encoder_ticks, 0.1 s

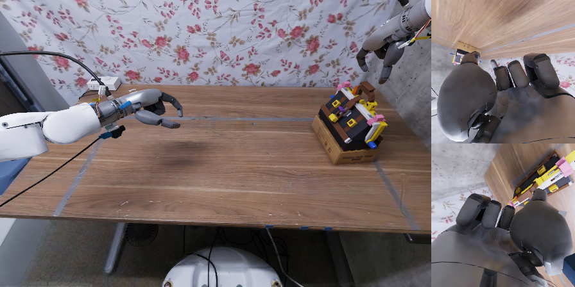R joints -11 -66 -25 -93 -38 25 64, 620 -431 297, 1 -43 -90, -100 -9 3, 63, tips -48 -124 238, -47 -201 239, -13 -138 139, 5 -143 129, 24 -149 124. L joints 15 81 69 -109 -8 -15 8, 527 139 199, 0 -67 -74, 100 -6 5, 31, tips -57 147 225, -55 186 225, -25 148 130, -6 153 123, 13 163 111. Camera 39 18 617, 69 2 -73, 1 -100 -1
1926,1301,1767,990,1612,2333,2771,63,-48,-124,238,-47,-201,239,-13,-138,139,5,-143,129,24,-149,124,2213,2967,2832,804,1955,1875,2143,31,-57,147,225,-55,186,225,-25,148,130,-6,153,123,13,163,111

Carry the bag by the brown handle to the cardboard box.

1955,1310,1768,979,1623,2329,2801,66,-48,-125,238,-47,-200,239,-13,-139,139,5,-144,129,24,-149,124,2213,2967,2832,804,1955,1875,2143,34,-57,147,225,-55,186,225,-25,148,130,-6,153,123,13,163,111
